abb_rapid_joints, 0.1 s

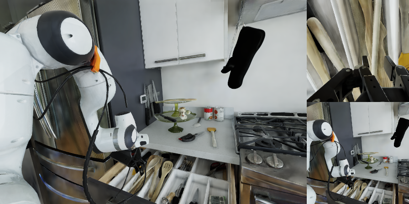R joints -6 12 8 -146 -21 169 33, 494 40 -71, 17 -4 -99, 21 98 0, 27. Camera -40 -362 416, 87 46 -17, 45 -89 -9
MoveAbsJ [-6.1,12.1,8.3,-145.9,-21.0,168.8,33.0], vmax, fine, tool0;
g_MoveTo 27.2;

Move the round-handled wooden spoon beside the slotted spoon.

MoveAbsJ [-3.1,17.6,5.0,-143.3,-24.7,171.5,36.4], vmax, fine, tool0;
g_MoveTo 27.6;
